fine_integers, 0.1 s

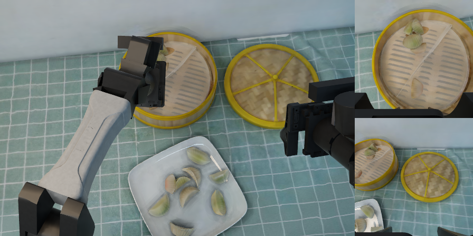R 320 -242 213, 72 9 -68, 6 -100 -7, 74. L 488 57 111, 52 -15 -84, -21 -98 4, 45. Camera 85 40 910, 40 -5 -92, -14 -99 0
32013,-24237,21260,-28015,-341,-12081,7357,48849,5663,11062,29033,-2890,8509,4539

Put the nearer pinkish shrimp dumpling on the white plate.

31899,-24332,21588,-27959,-382,-12203,7400,48854,5648,11126,29012,-2946,8516,4756
